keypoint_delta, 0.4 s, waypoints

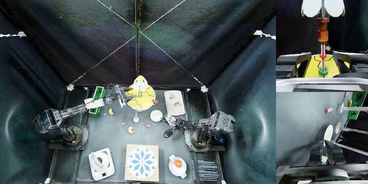R 205 1215 349, -66 65 37, -57 -76 32, 4. L -22 931 445, 93 6 37, 38 0 -93, 42. Camera 1250, 1 90 43, 100 -1 0

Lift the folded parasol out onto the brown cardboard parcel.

R507506499503501500507509498 L513500501502501494500502503
